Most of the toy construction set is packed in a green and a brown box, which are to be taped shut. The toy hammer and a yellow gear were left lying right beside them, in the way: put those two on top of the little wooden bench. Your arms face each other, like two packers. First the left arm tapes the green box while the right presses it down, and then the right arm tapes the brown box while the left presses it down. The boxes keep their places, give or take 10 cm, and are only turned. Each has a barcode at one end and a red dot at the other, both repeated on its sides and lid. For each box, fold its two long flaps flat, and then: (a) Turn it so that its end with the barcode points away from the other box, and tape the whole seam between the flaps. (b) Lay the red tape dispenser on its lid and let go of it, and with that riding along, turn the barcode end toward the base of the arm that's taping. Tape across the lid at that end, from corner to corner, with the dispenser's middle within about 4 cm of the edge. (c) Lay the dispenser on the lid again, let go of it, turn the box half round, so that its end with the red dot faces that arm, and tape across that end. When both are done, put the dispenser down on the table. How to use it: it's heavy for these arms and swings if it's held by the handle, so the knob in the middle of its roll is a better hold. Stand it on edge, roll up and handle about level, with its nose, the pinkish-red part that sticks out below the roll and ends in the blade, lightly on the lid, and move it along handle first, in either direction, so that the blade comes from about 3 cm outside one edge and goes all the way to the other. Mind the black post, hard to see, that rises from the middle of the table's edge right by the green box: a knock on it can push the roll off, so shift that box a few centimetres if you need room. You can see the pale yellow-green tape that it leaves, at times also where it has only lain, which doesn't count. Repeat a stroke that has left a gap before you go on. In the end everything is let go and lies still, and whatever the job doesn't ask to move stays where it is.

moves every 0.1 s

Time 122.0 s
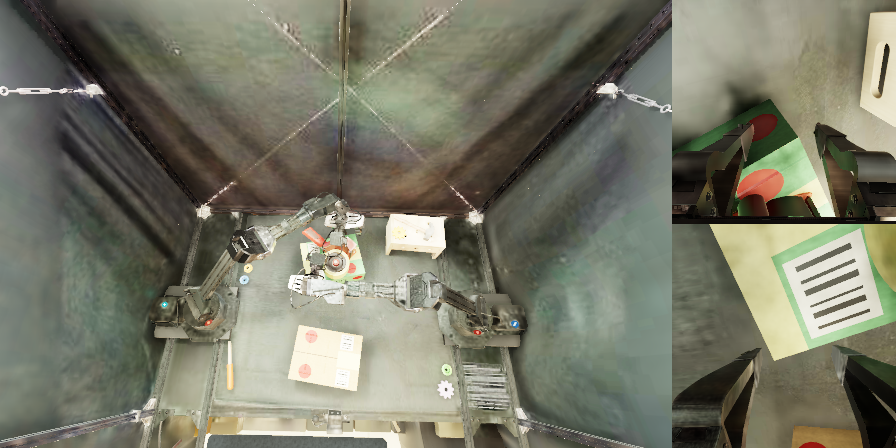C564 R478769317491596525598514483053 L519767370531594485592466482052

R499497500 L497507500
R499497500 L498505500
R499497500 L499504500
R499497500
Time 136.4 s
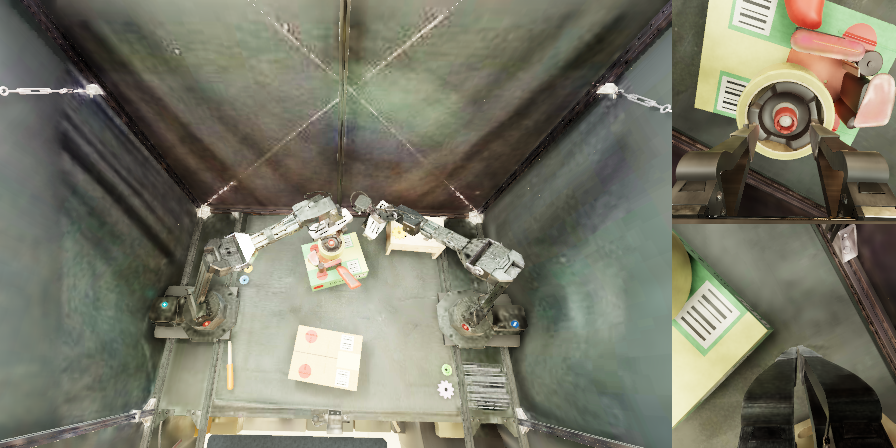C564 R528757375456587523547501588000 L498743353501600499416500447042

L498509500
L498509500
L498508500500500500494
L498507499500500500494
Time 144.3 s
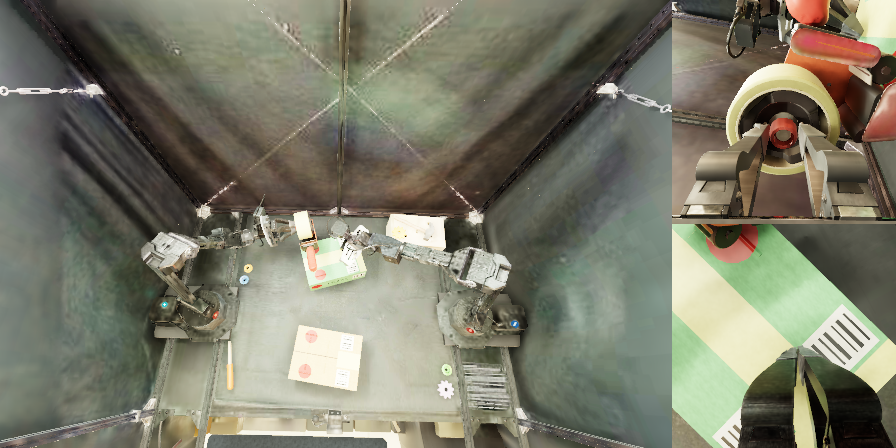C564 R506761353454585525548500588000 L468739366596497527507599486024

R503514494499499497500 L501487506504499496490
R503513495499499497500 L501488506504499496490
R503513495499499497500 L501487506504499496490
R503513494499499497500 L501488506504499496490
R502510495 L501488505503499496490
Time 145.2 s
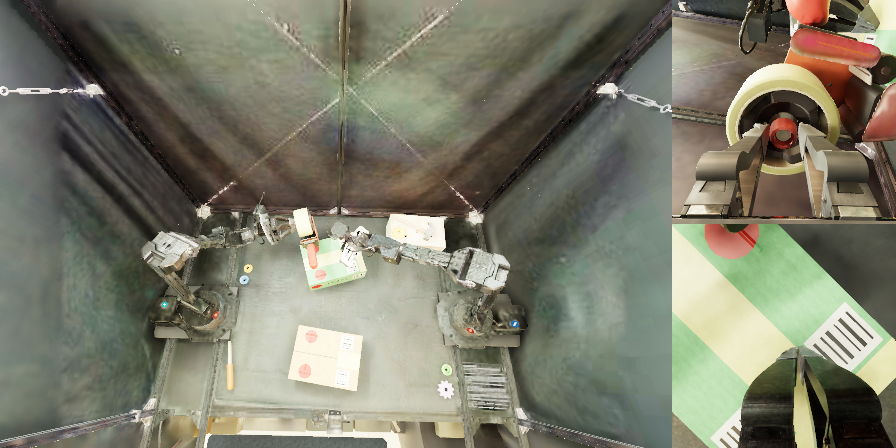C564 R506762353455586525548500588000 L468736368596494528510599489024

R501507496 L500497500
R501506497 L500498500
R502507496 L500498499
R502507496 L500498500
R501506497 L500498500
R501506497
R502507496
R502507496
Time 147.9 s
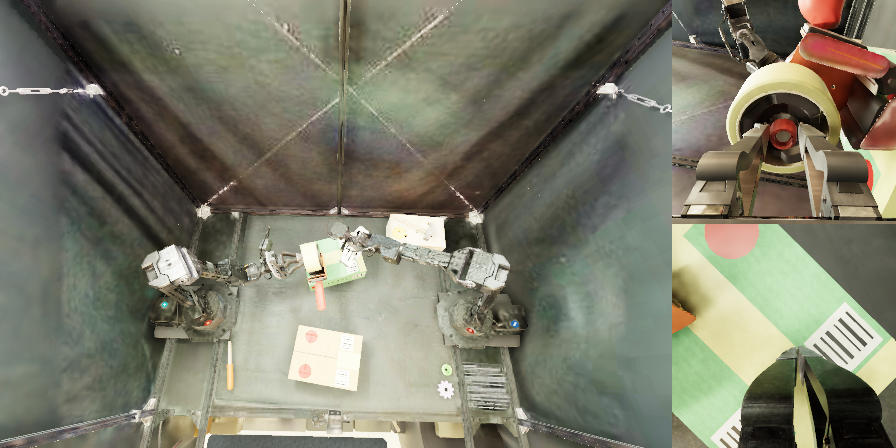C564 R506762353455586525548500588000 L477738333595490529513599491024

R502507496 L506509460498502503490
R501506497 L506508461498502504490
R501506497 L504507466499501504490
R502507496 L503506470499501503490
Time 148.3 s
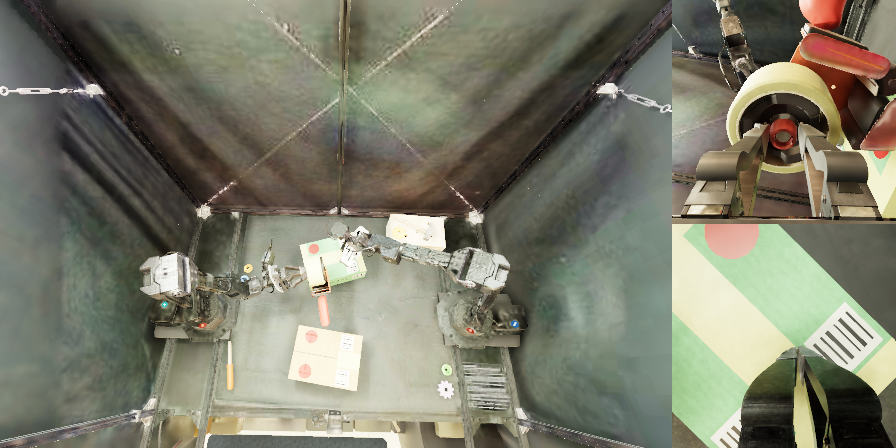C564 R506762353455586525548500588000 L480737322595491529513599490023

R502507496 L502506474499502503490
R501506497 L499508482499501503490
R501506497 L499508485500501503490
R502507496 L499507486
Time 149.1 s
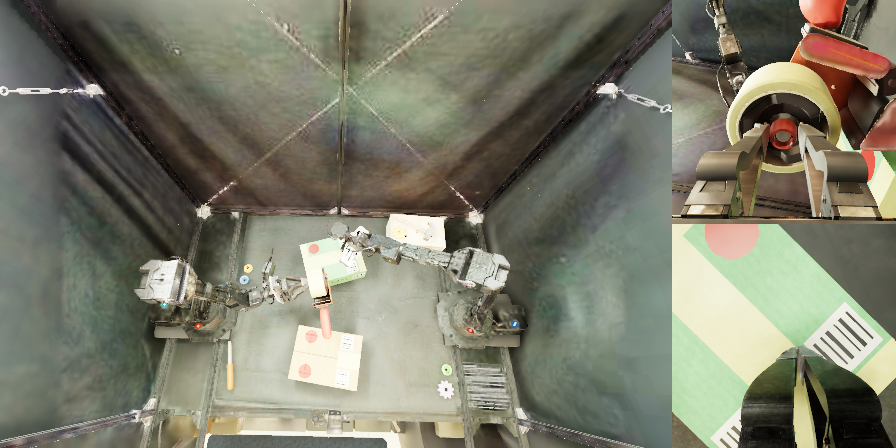C564 R506762353455586525548500588000 L482738313595492529511599488023

R502507496 L502506486
R501506497 L501505490
R501506497 L501504492
R502507496 L501504495
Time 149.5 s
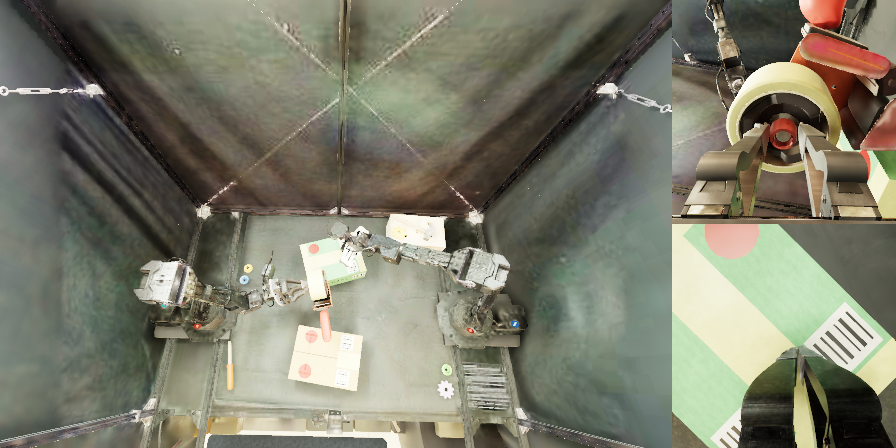C564 R506762353455586525548500588000 L482738312595493529511599488023

R502507496 L501505495
R501506497 L502505494
R501506497 L501504494
R502507496 L501504495
R502507496 L501504496
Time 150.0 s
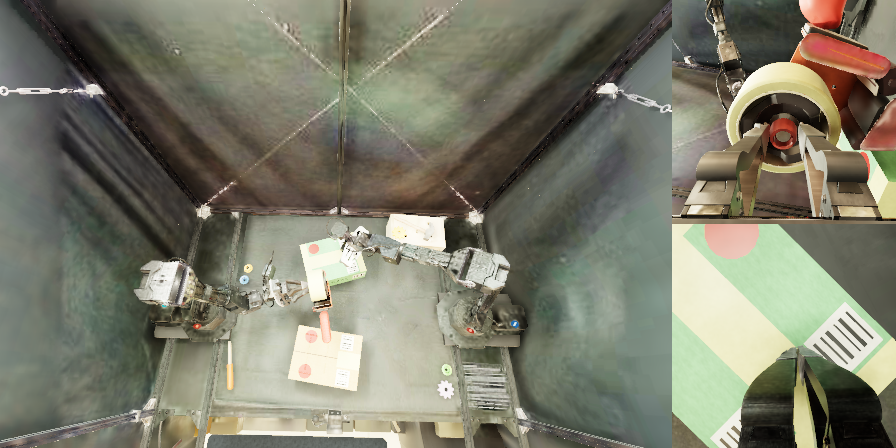C564 R506762353455586525548500588000 L482738311596493528511599489023

R501506497 L501504498
R501506497 L500503499
R502507496
R502507496
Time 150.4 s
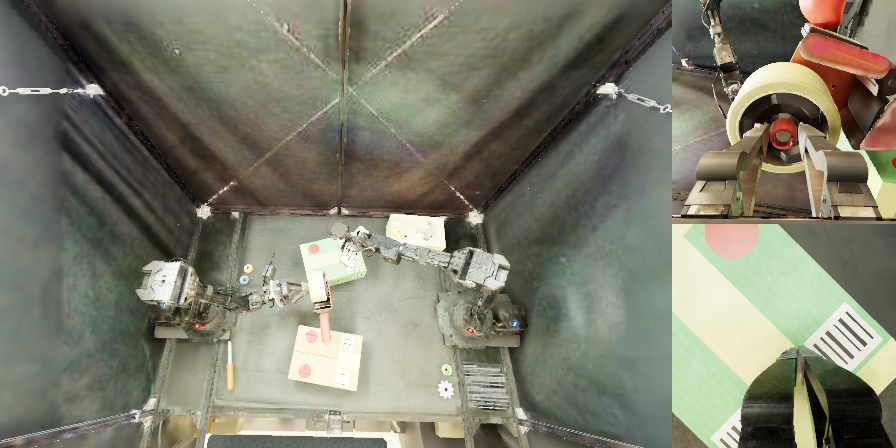C564 R506762353455586525548500588000 L482739310596494528510599489023

R501506497
R501506497
R502500496 L500487501501500500490
R502494496 L500475500502500501490
R506487489499495497514 L500467501508500503490
R508480483499491497508 L500467501513500505490
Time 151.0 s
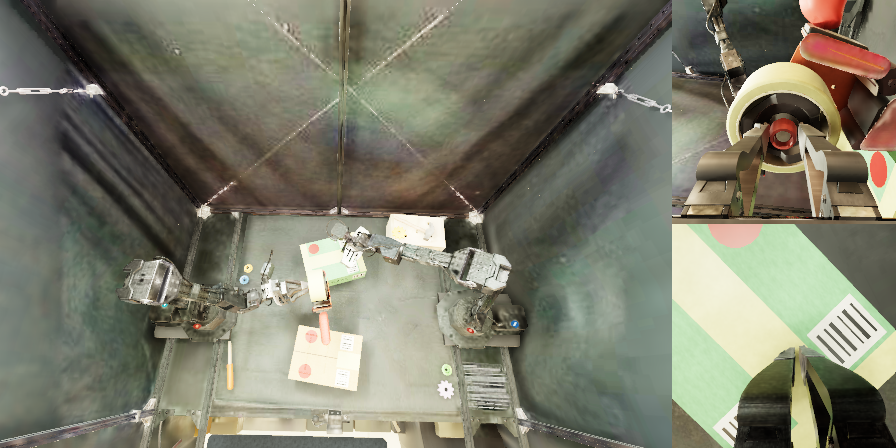C564 R508762350457588522545499589006 L482733309596496526506600496023

R511478477500487497512 L500471501517501507490
R513479473500485497506 L500473503518501508490
R515484471500484497514 L501475503519501508490
R516488470500483497510 L501475503519501508490
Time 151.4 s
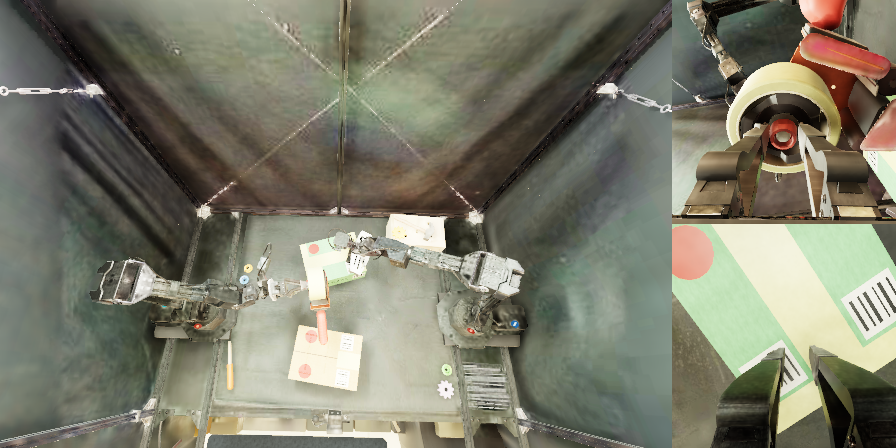C564 R513759341460590514527498596021 L482725309597501523495598520023

R517490470500483497515 L501475502519502508490
R517491469500484497510 L501475502520502508490
R518493469500484497515 L502475504520502508490
R518494469500483497510 L503475504520503508490
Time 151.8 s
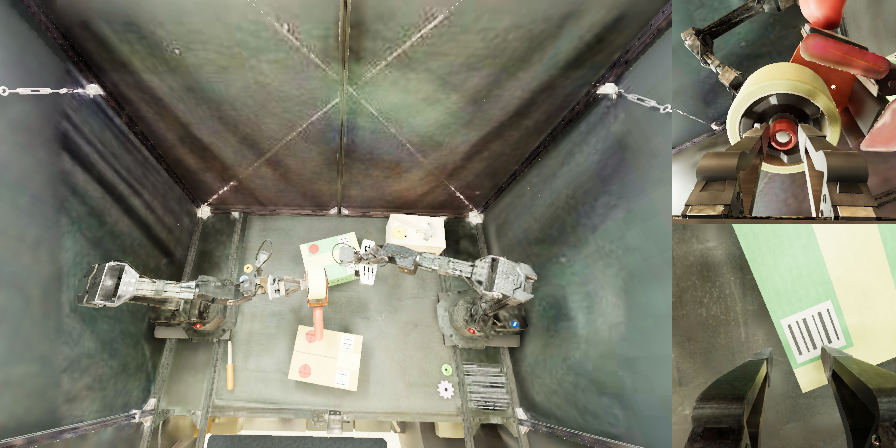C564 R519758331462592507509497600036 L482720309598506521486590541023

R517494469500483496515 L505477507519502509490
R517494470499484496510 L507478509519502509490
R517494469499483496509 L509485510518502511490
R517495469499483496500 L509490512518502512490
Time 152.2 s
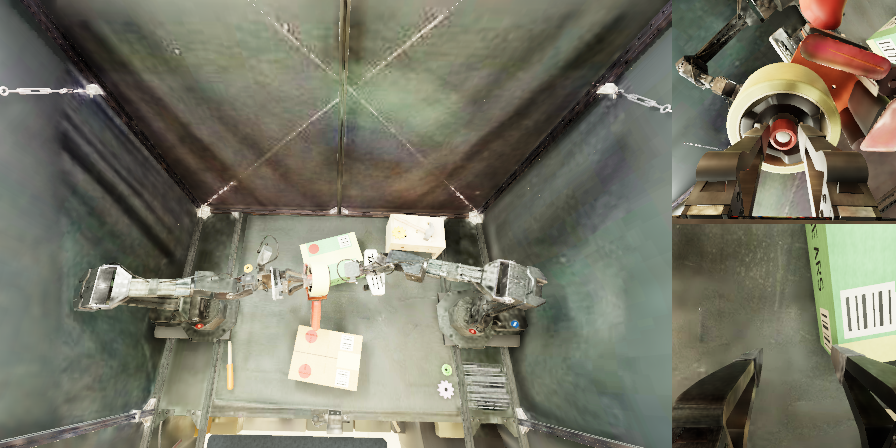C564 R526758319468595498485497599053 L484716311597515518476573564023

R517495470500484496500 L510496513517503513490
R517496470500484497500 L510499513516503514490
R513495478500488498500 L510504513516504515490
R509496486500492499500 L510504512515504516490
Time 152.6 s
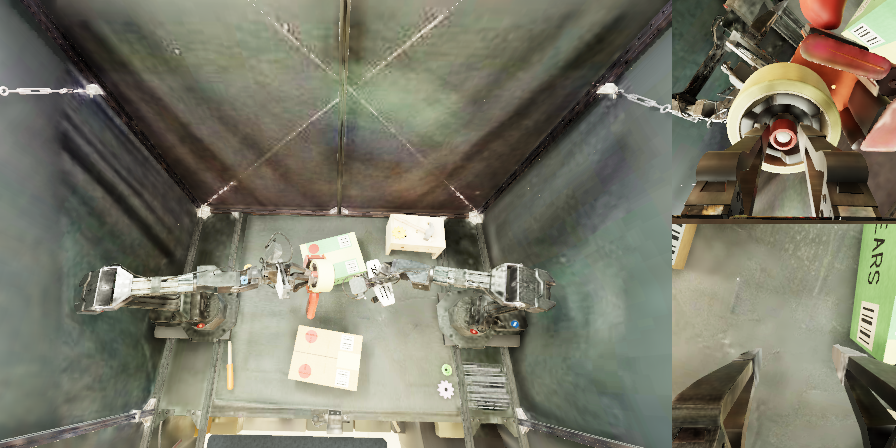C564 R530757310473596493469498595054 L486717314595527517470557577023

R504496493499496499500 L509505512515505516490
R502496496 L509506513515506516490
R501497498 L509505513514507515490
R500496498500498501500 L509505512513508515490
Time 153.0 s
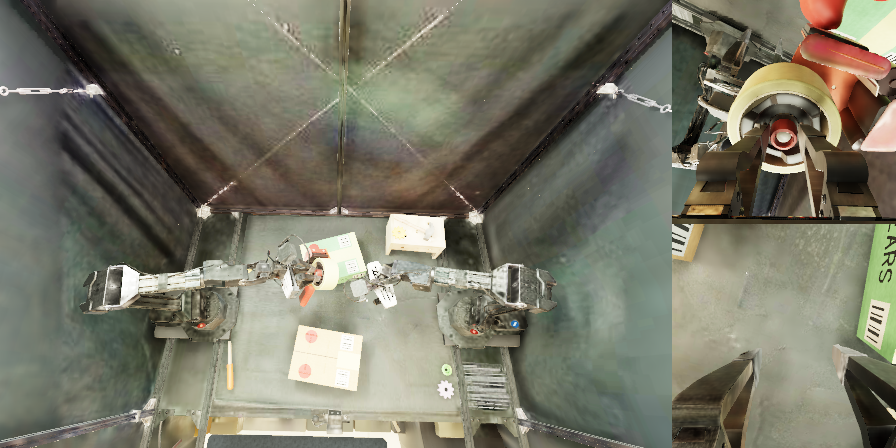C564 R532757309475596492466499594054 L489722317588545515469531590023

R500496497 L509505511511508515490
R501496497 L508504511511509515490
R501497497500498500500 L508504511511510515490
R501497498 L508504512511510515490
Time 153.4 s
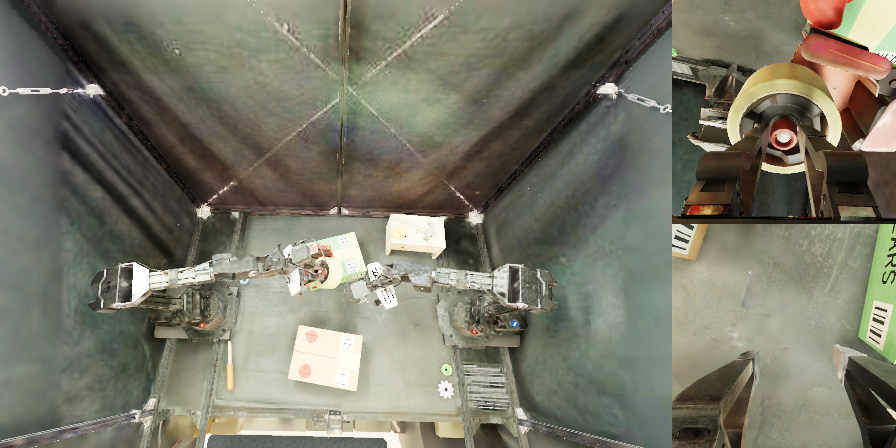C564 R532757308475597492465499594054 L491725319580559512477512597023

R501497498 L508505512510511515490
R500497498 L508504512510512515490
R501497498500498500500 L507503512510512514490
R501497498 L507503512509512514490
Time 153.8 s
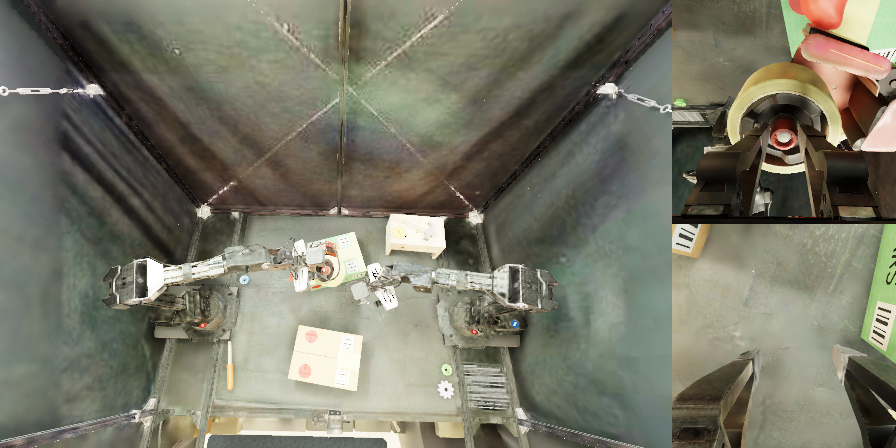C564 R532757307476597491464499593054 L493729322570571508490498600023

R501497498 L507503511508513514490
R501497498500498501500 L507503511508514514490
R501497498 L506503512507515513490
R501496499 L506503512506515513490
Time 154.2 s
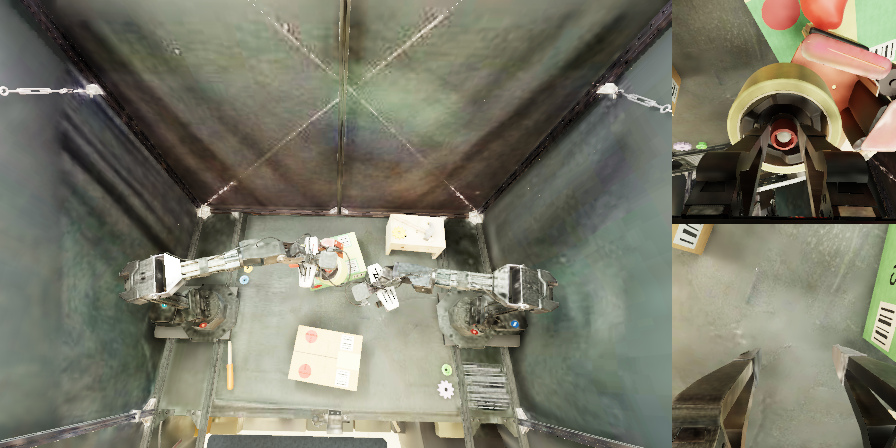C564 R533757306476597491462499592054 L496733325556583503514486598023

R500496498500499500500 L506503512505515513490
R500496498 L506503511505515512490
R501497497500498500500 L505503510503517510490
R500496498 L505503511502519508490
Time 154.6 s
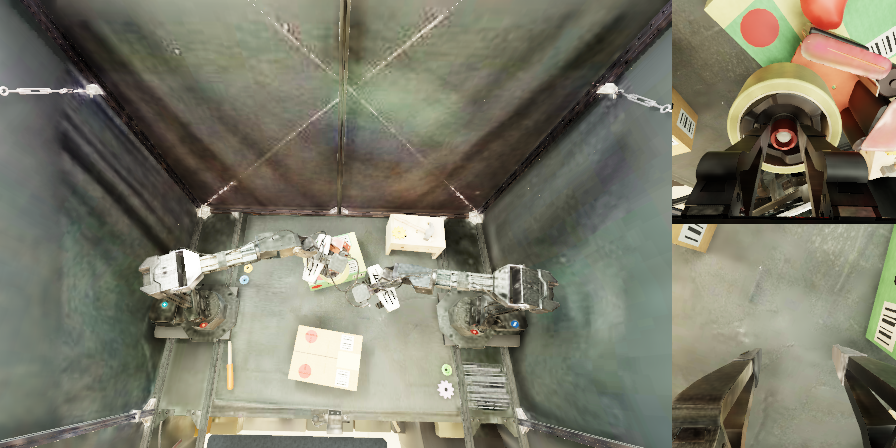C564 R534757306477597491461500592054 L498737327543590497538484591023

R500496498500498501500 L505503511500519507490
R501496498 L505503510499518507490
R501497498 L504503508499518509490
R501497498500498500500 L503503507499518510490
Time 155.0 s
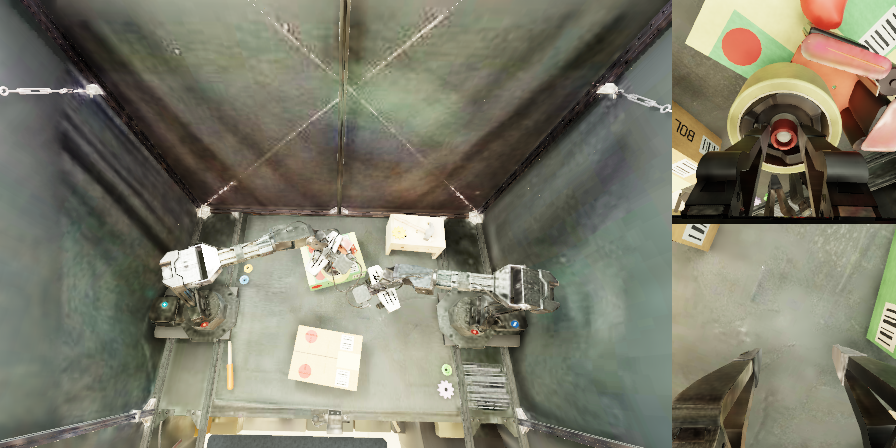C564 R534757305477597491460499592054 L500741330531594489561489578023

R501497498 L502503506499518511490
R501497497 L501503505499518511490
R501497498 L500504506501514511490
R501497498499498501500 L499503506503510510490
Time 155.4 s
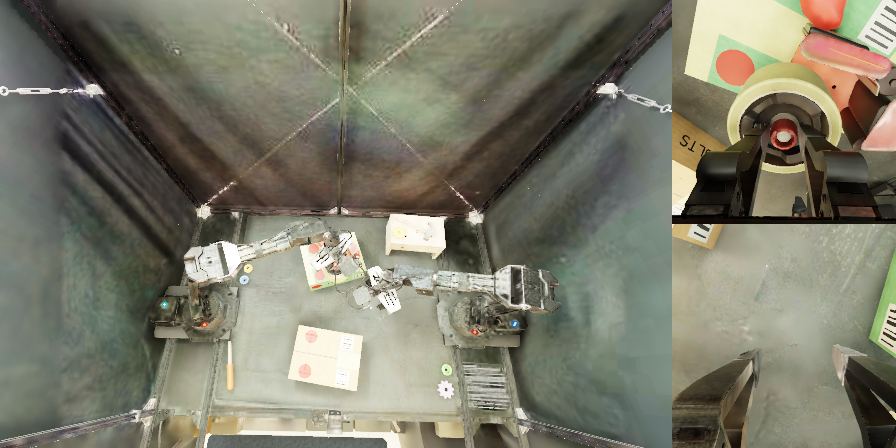C564 R534757304478597490458500591054 L502746332515598484577499564023

R501497499 L499499503502506506490
R500496499 L498497499502503503490
R501497500 L499497497501501502490
R501497500 L499498497
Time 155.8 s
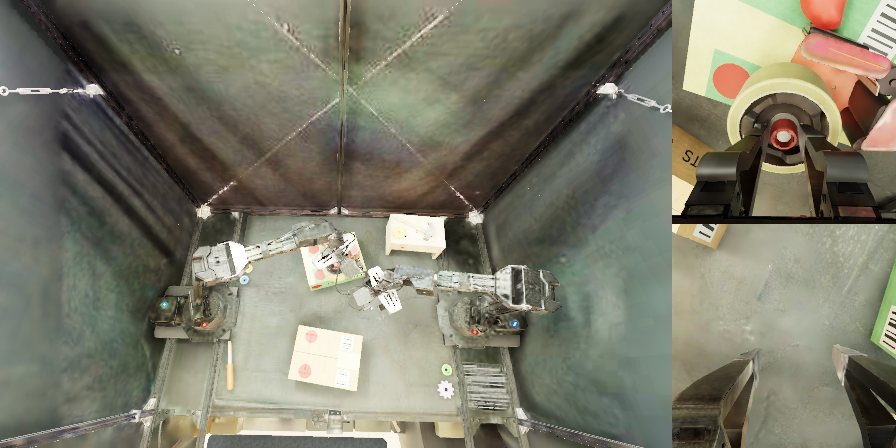C564 R534757304478597489457500590054 L502749333510599487579501561023

R501498500 L498498498501500501490
R501499499500499499500 L498498498
R501499499 L498499499
R501499498 L497498499499499501519
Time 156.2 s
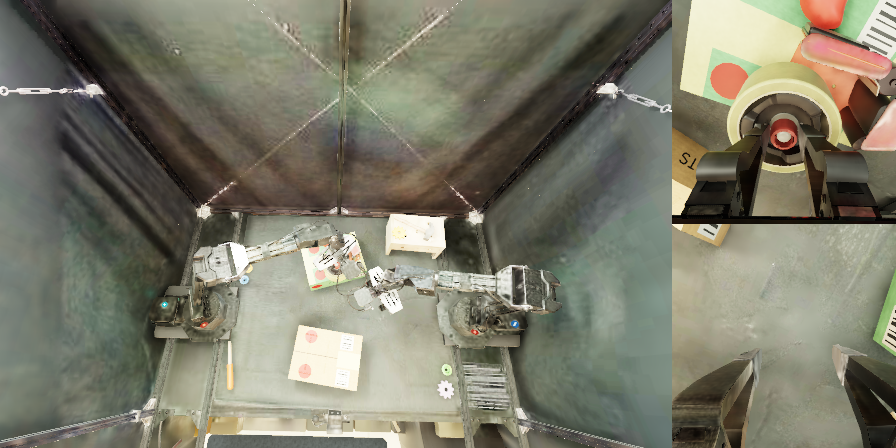C564 R535757303478597489457501590054 L502749333510599488579500561024

R500500499501498500500 L496497499499500501519
R499499499 L495497499499500501516
R500499498 L495497499
R500499497 L495497498
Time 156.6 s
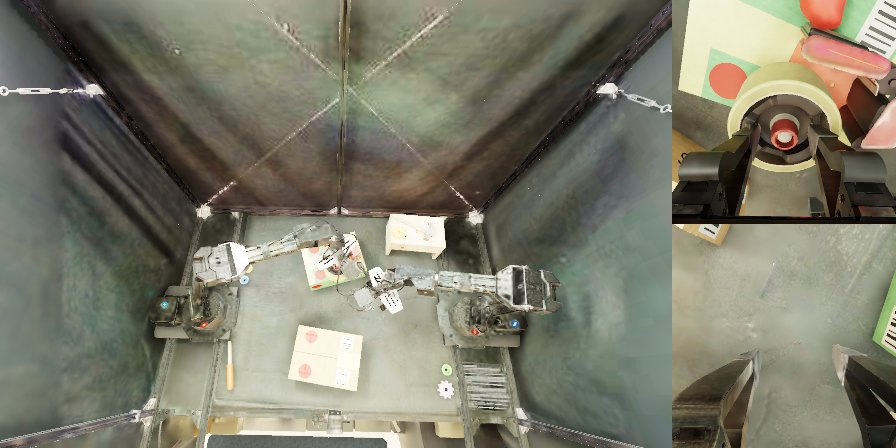C564 R535757303478597489456500590054 L502749333510599488580499561040

R500499497 L495497499
R500500498 L496497498
L497498499
L498498498
L498498498
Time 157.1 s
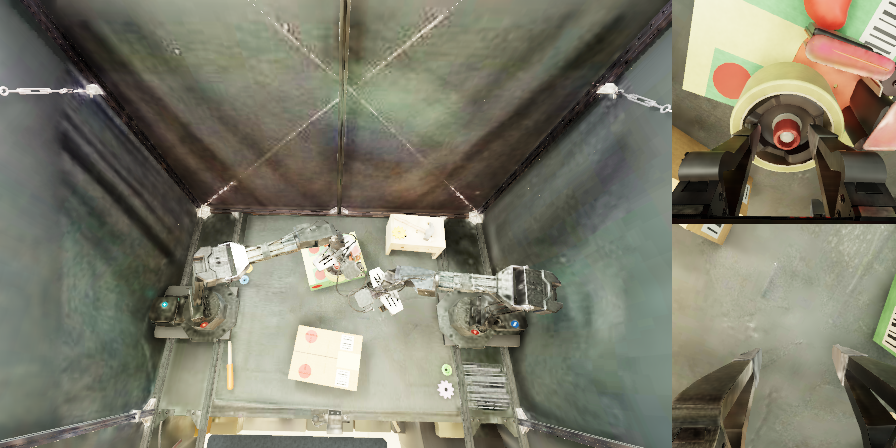C564 R535757303478597489455500589054 L502749333509599488580500561040

L498498499
L499498500
L499500500
hold
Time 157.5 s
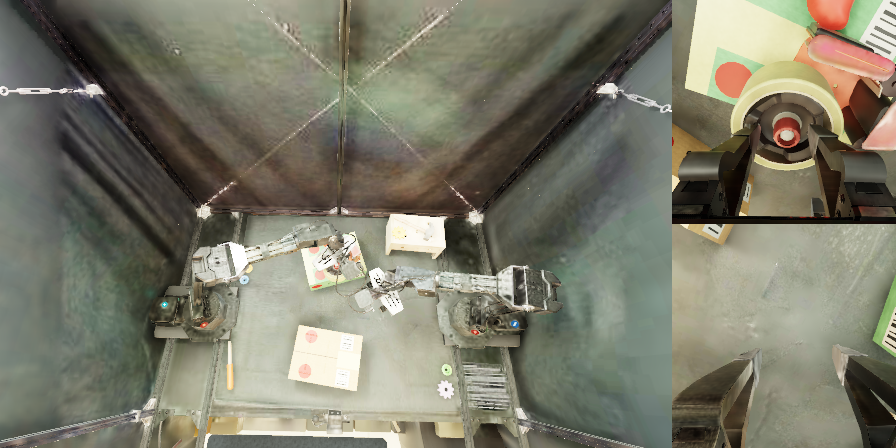C564 R535757302478597489455500589054 L502749332509599487580501560040

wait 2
R499501495499499499500 L499493499
R497501489 L499486497500498500500
R494500482 L494482485500493499500
R491500478 L491480474500488498500
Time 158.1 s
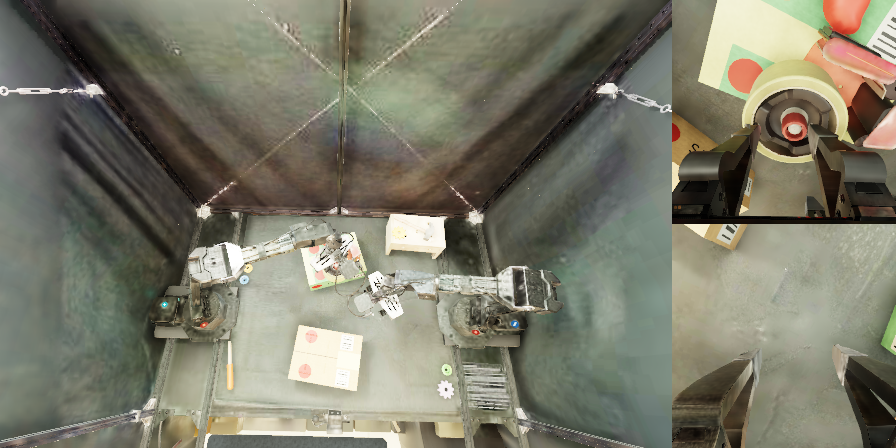C564 R535757298479597488455501589054 L499745330509599487575502566040

R492500484 L494486476500491498500
R491499486 L492497471500491498505
R490500486 L489504468500487499505
R490500485 L489506468500487499500
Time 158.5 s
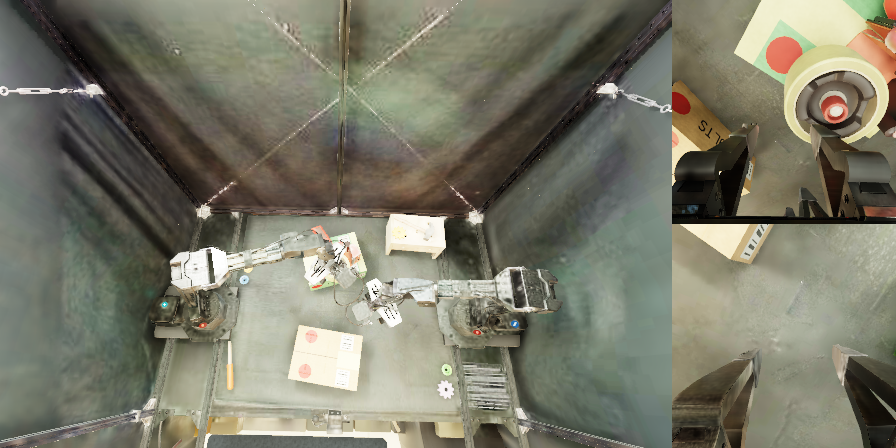C564 R533757292480597488454501589054 L495743320512599489564501577044

R490500484 L489507465500488498500
R490499483 L488509465501486498500
R490499485 L489508468501488499500
R490500484 L489508467500488499505
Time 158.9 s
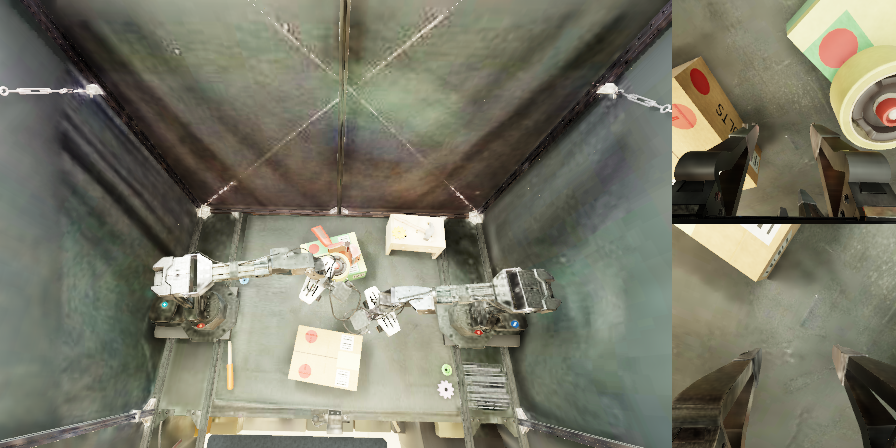C564 R531757286480597488454501589054 L490744308515598491550500587045

R489500484 L487509465500486499505
R489500485 L489509469501487499500
R489501484 L488509467501488499500
R488503484 L487510466501487499500
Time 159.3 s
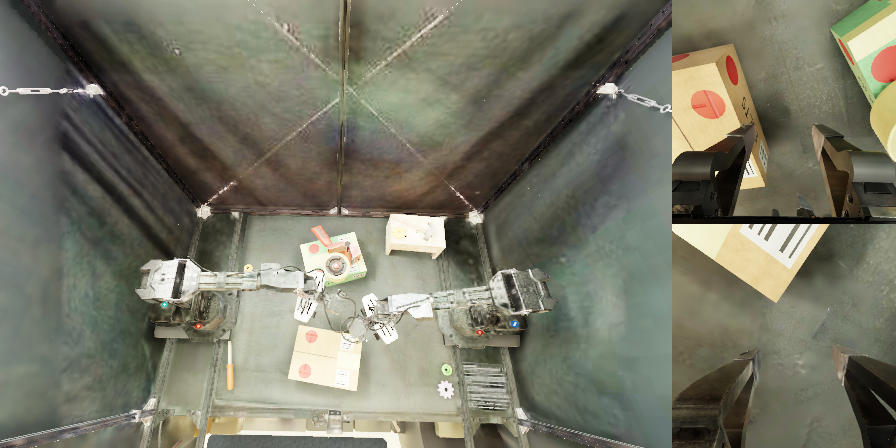C564 R529758281480597488454501589054 L484746297518598494533500595048

R489503485 L489510468500489499500
R489505486 L489510467501488499505
R489507487 L487511466501487499505
R490508488 L488510468501489499500
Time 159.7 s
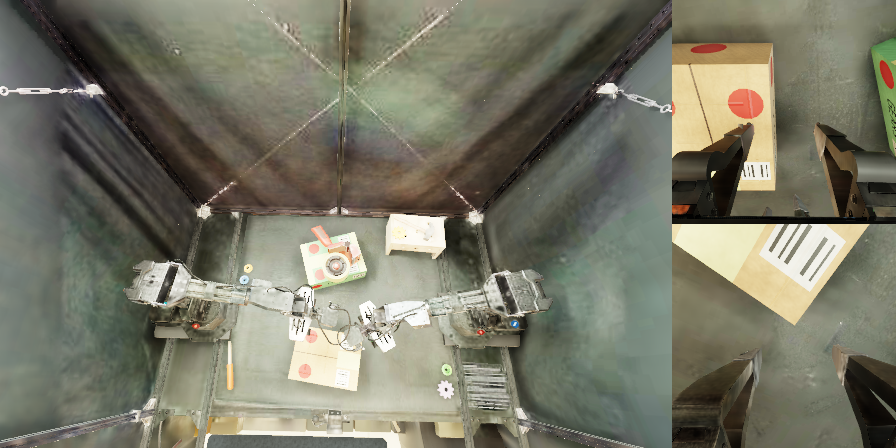C564 R527760276480597488454501589054 L479748285520598496515501599052

R491507492 L488510467501489500500
R491506494 L488510467501487499500
R492505497 L488511469501488500500
R493504497 L488511467501488499500
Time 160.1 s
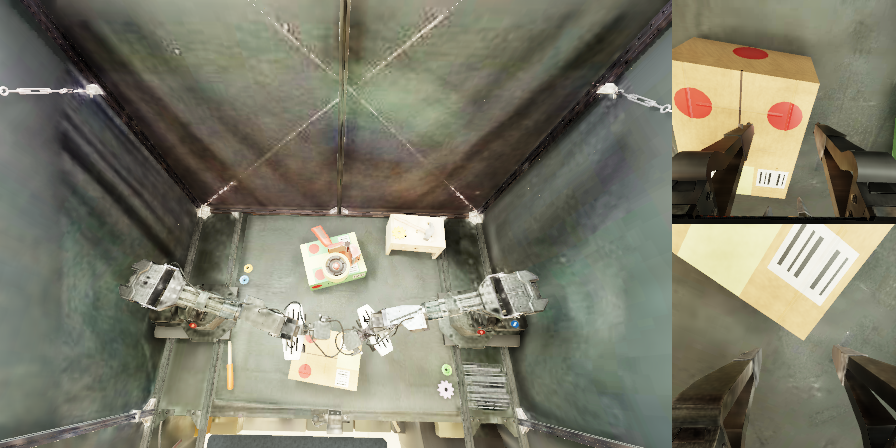C564 R526762274480597488454501589054 L474750275521598499500501600052

R494504498 L487511466501487499500
R494503498 L488511468501489499500
R495503498 L488511467502489500500
R495504499 L488511466502488500500
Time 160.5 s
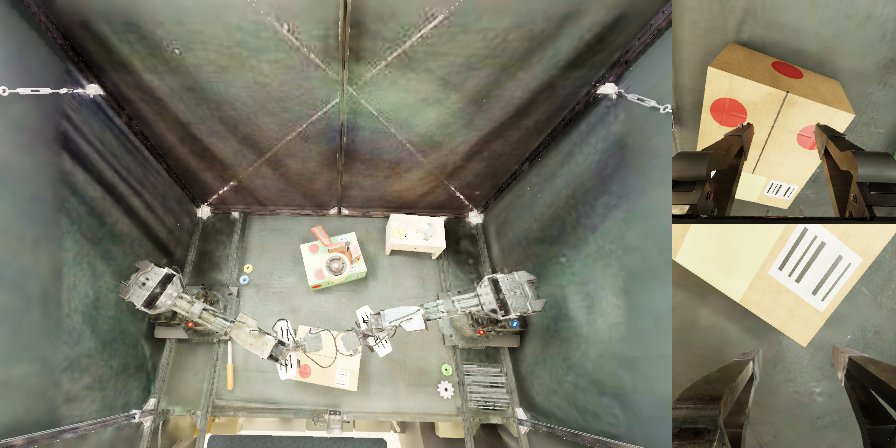C564 R525764273480597488454501589054 L468752262522598503479502598052

R495504499 L488512469502489500500
R495503499 L489516467502489500500
R495504498 L490518469502488500500
R495504499 L492518470503489500500
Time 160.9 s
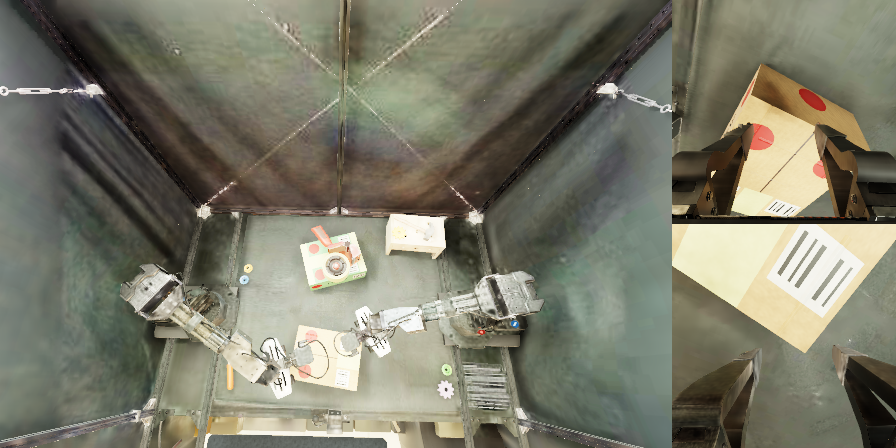C564 R525765273479597488454501589054 L463755251521598506462502593052

R496502499 L497513481502495500500
R496502499 L502515487502497499500
R496503499 L506518491502497499500
R496503499 L505520492502497499500
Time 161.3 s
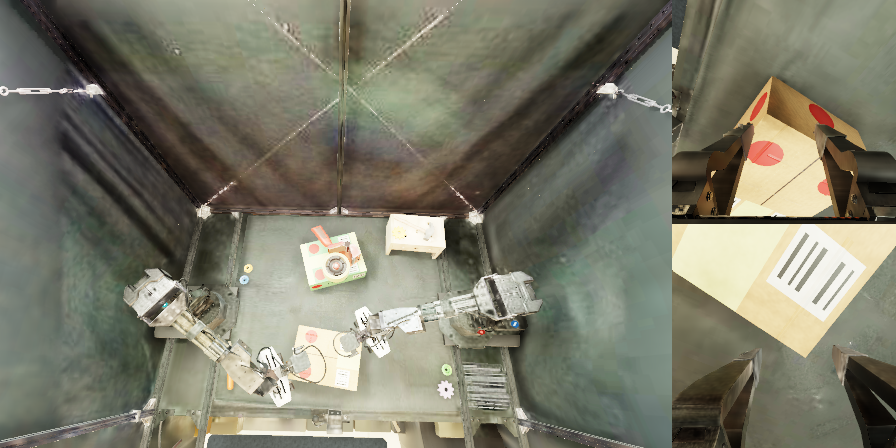C564 R524766273479597488454501589054 L462759247521597508456502590052

R497503499 L504519492502498500500
R497503499 L503517494
R498502499 L503517497
R498502498 L503516499
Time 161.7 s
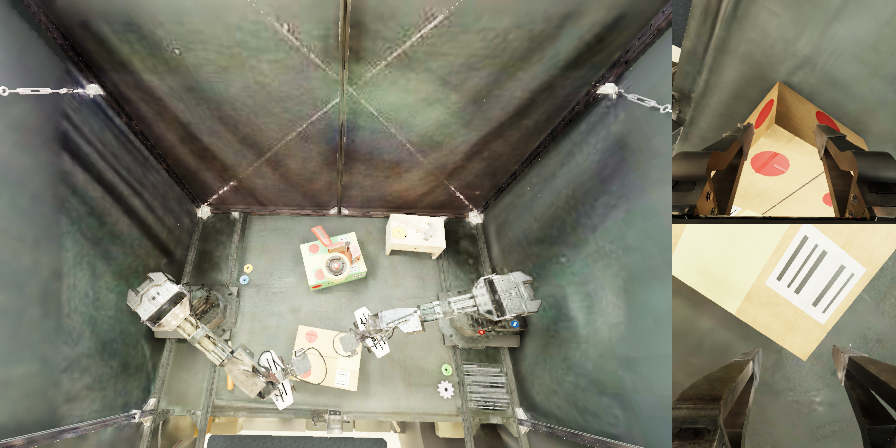C564 R524766273479597488454501589054 L463762246521597508454503589052

R498503499 L503517500
R498503499 L503517501503501500500
R498503499 L503516502
R498503499 L502514502503501501500
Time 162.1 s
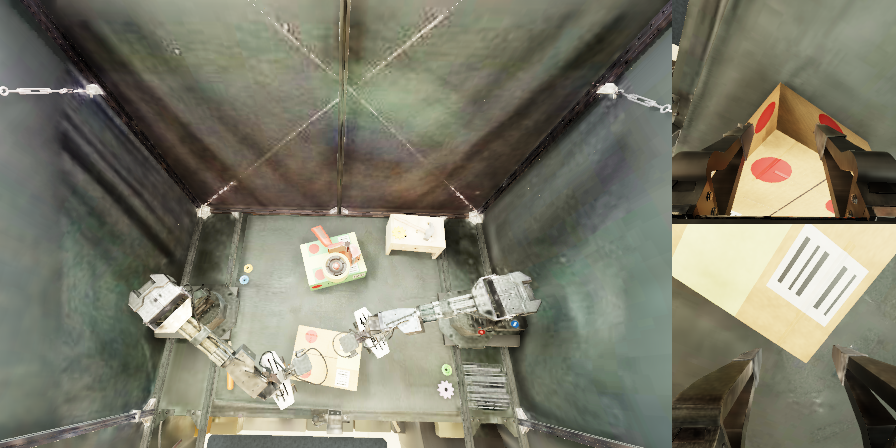C564 R524767273479597488454501589054 L463765245522597508454503589052

R498502500 L501511502503501501500
R498502500 L501509502
L502509502
R498499500 L501509501
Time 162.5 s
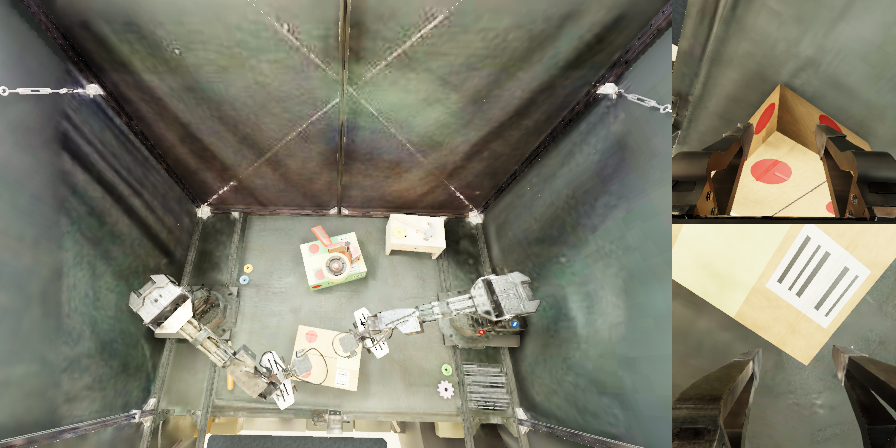C564 R524767273479597488454501589054 L463765245522597508454503589052

L501509501
L501506501
L501503500
hold
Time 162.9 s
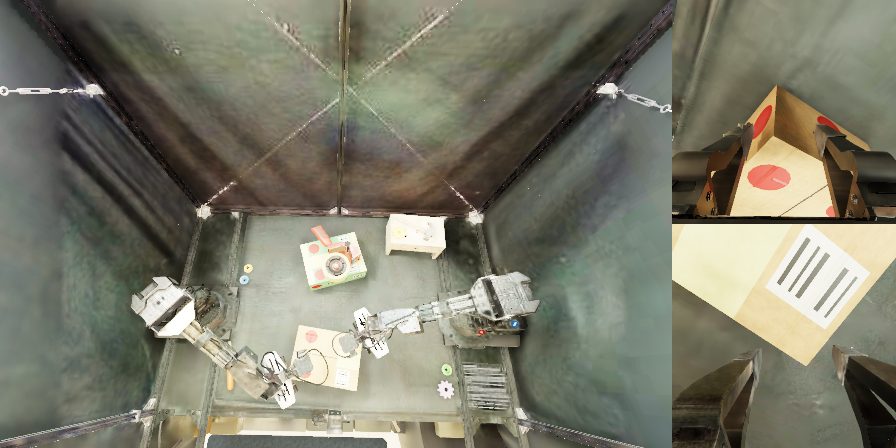C564 R524767273479597488454501589054 L463767246521597511454500589052

hold
hold
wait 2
R497501498 L504500502
R494501495 L507500504
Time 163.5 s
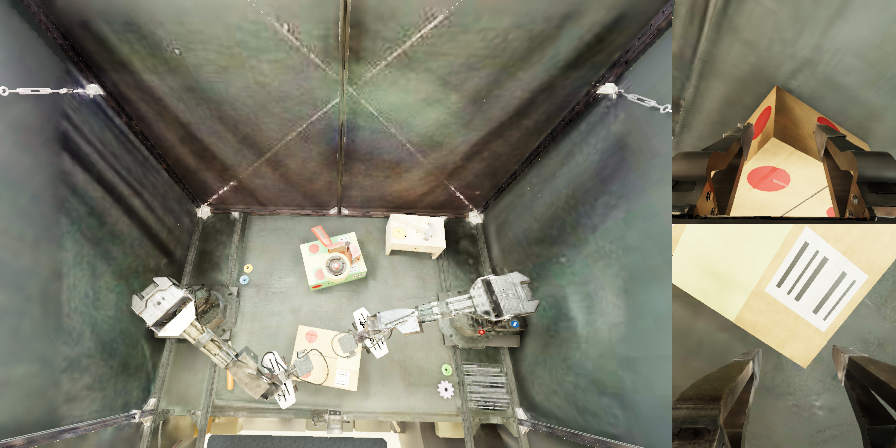C564 R523767272479597488454501589054 L464768246521597511454500589052

R495500491501505500500 L510500511499504500500
R497499487501509500500 L512499517499508499500
R503499485501514501500 L511498525499513499500
R507500485501518501500 L506497530500517499500
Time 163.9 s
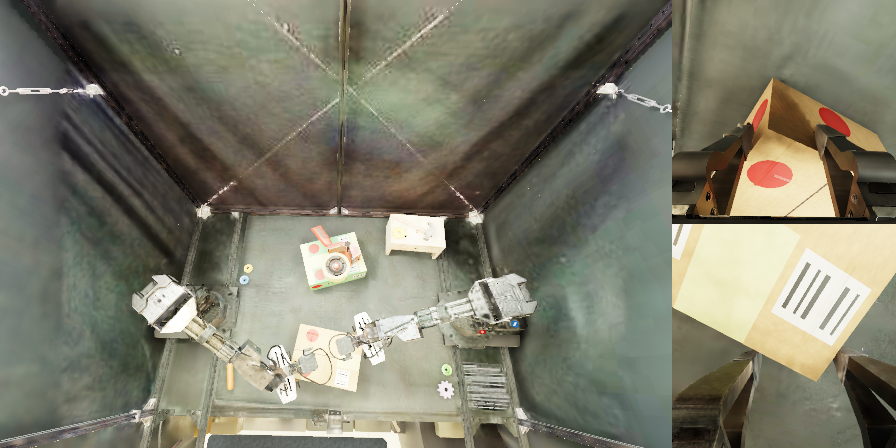C564 R522767269478597491465501594054 L466768249522597508465500594052

R510500482501519501500 L506497534500519499500
R509498480500519501500 L507497536500519498500
R507497481500520502500 L509497536499518498500
R505497482501520502500 L511497536499518498500
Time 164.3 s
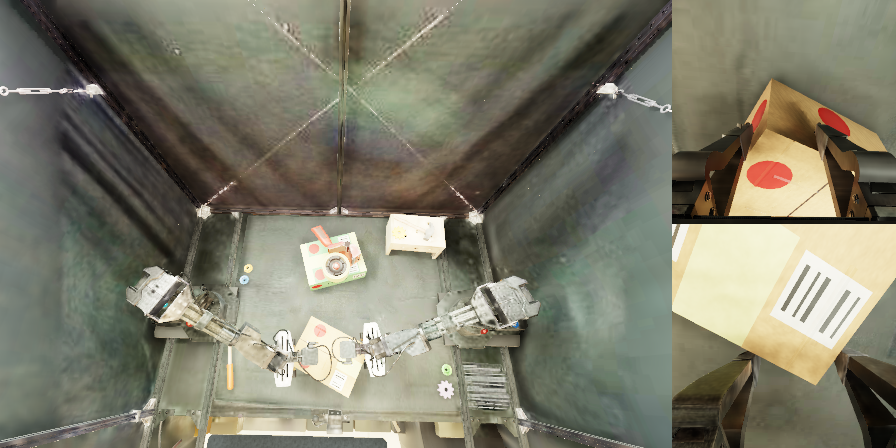C564 R525768262478597498495501600055 L466768260522598501497500600053

R503497482501520502500 L513497534499518498500
R500498483501520502500 L512497533499518498500
R495498483501520502500 L512497530499518498500
R493498483502520501500 L512497529499518498500
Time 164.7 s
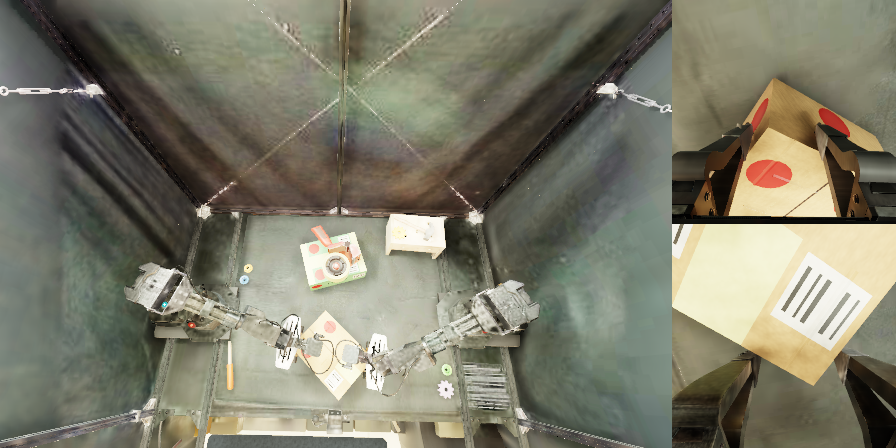C564 R527768254478597504521501598055 L470768270522598495523500597054

R491498484502521501500 L514496527499518497500
R490498485501521501500 L514496526499518498500
R488498485501521502500 L515497524498519498500
R487498485501521501500 L517497522498519499500
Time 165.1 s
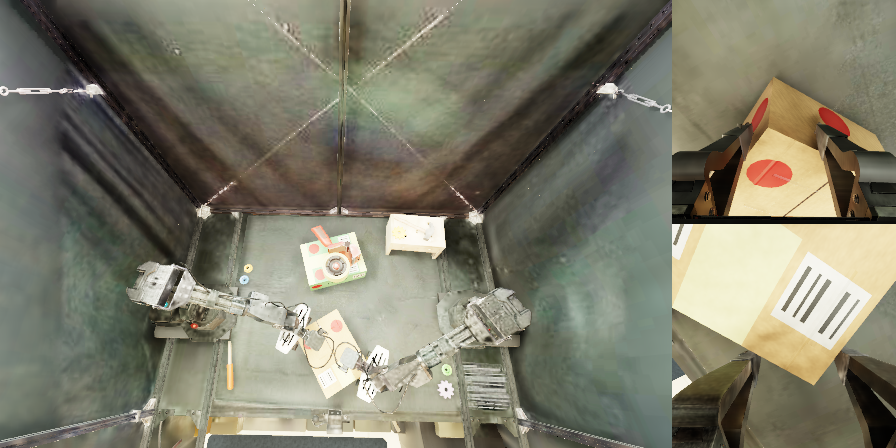C564 R524768248480597510548501588056 L473768278520597489550500587054

R485498485502520501500 L520497521498518499500
R484498486502520501500 L521496519499518498500
R483498487502521501500 L522496518499518498500
R482497489501521501500 L523496516499519498500
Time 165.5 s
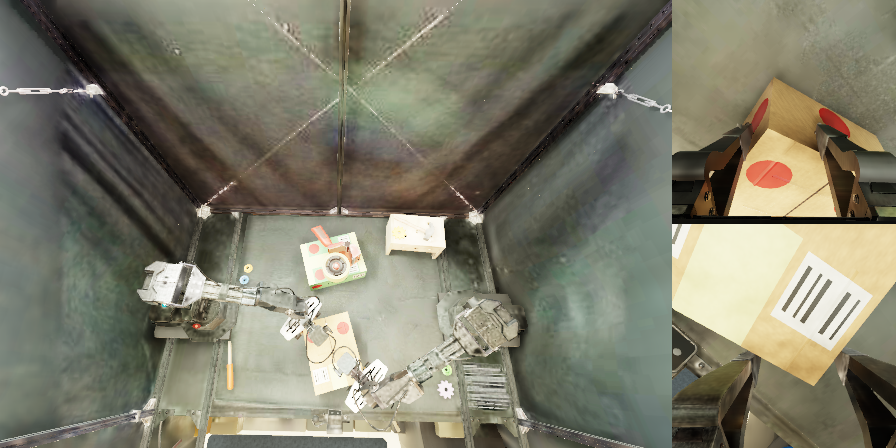C564 R519768242484597516569500572056 L478768285516597484571500571054

R481497491501519501500 L522496514498517499500
R482497493501518501500 L521496512498516499500
R489497497501511501500 L514495509498508499500
R496496499501504501500 L508495506
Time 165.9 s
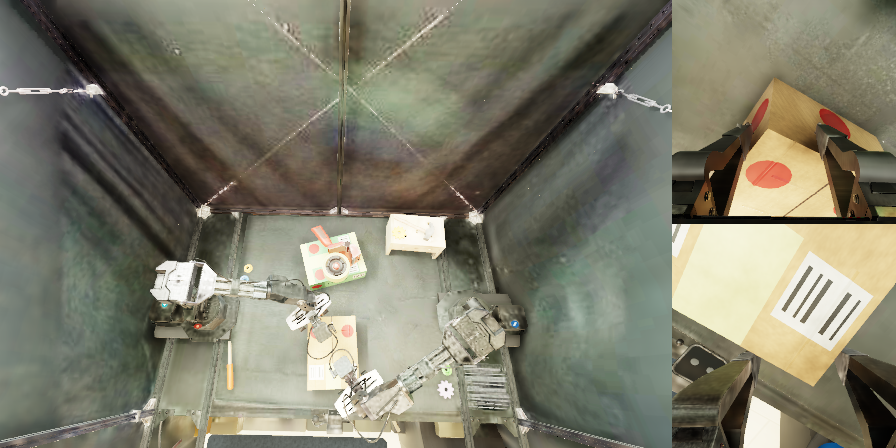C564 R515768238487597519581500559055 L482768288512597480582501557054

R503497500501499501500 L501495505499497498500
R506497498501498502500 L497496506499496498500
R506489498 L496488506499496498500
R505479499 L497479504499497498500
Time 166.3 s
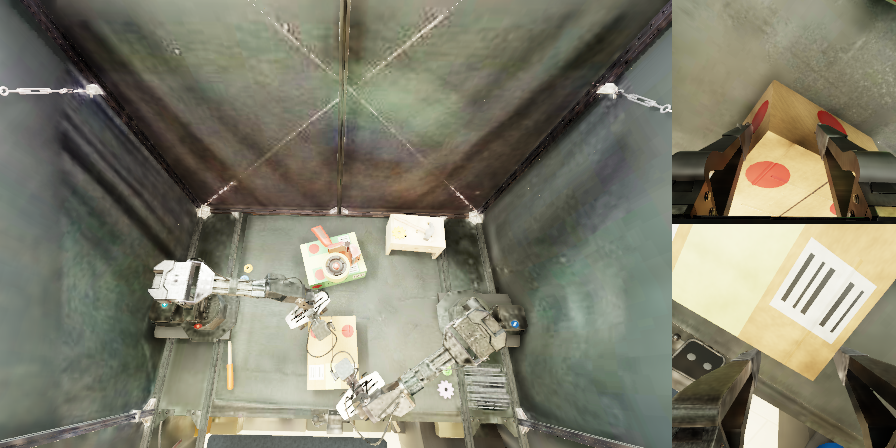C564 R516768237487597519580499560055 L482767289513597480581501558054

R502465509500500501500 L497473500499495496500
R499454516 L498468498499493494500
R495457528497501501500 L499474493499491491500
R491464538497502501500 L497481489498490490500
